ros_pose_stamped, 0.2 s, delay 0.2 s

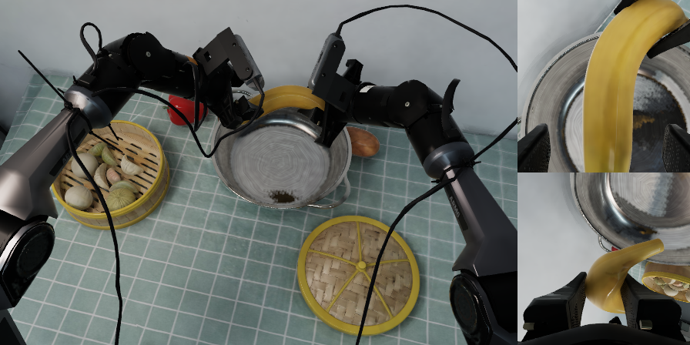R 510 -15 203, 45 63 -63, -89 22 -41, 36. L 475 88 236, 44 -55 -71, -82 -56 -8, 62. Camera 23 -18 793, 49 9 -87, 19 -98 0
right_pose: {position: {x: 0.5101, y: -0.0154, z: 0.2031}, orientation: {x: -0.619, y: 0.659, z: 0.086, w: 0.419}}
right_gripper: {position: 0.0360}
left_pose: {position: {x: 0.4746, y: 0.0877, z: 0.2362}, orientation: {x: 0.810, y: -0.445, z: 0.354, w: 0.145}}
left_gripper: {position: 0.0619}

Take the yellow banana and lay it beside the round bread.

right_pose: {position: {x: 0.5082, y: -0.0144, z: 0.2031}, orientation: {x: -0.616, y: 0.661, z: 0.090, w: 0.419}}
right_gripper: {position: 0.0205}
left_pose: {position: {x: 0.4244, y: 0.1571, z: 0.2672}, orientation: {x: 0.808, y: -0.454, z: 0.347, w: 0.147}}
left_gripper: {position: 0.0624}
